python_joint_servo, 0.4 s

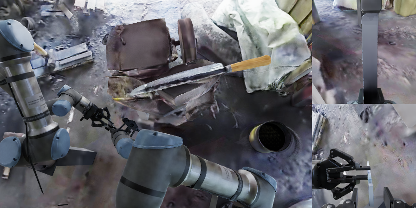R joints -2 -140 -116 21 79 105, 214 189 328, 22 55 -81, -30 -75 -59, 42. L joints -62 -147 -144 -23 57 153, 240 259 235, -27 -76 -59, -94 35 -2, 21. Camera 162 -217 1431, 21 21 -96, 30 -95 -14
right.servo_j([-0.043, -2.447, -2.033, 0.370, 1.374, 1.840])
right.gripper.move(0.042)
left.servo_j([-1.087, -2.574, -2.520, -0.408, 0.992, 2.664])
left.gripper.move(0.021)

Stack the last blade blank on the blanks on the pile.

right.servo_j([-0.037, -2.403, -2.074, 0.366, 1.370, 1.846])
left.servo_j([-1.087, -2.574, -2.519, -0.406, 0.991, 2.664])
left.gripper.move(0.000)
